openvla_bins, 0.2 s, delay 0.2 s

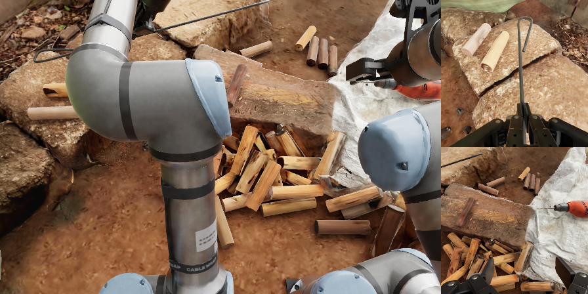R 297 -129 624, -2 2 100, 100 1 2, 87. L -253 -322 925, -62 53 58, -31 -84 44, 7. Camera 903, 1 -48 -88

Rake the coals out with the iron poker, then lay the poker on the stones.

128 128 128 128 128 128 254 155 128 98 151 145 105 0
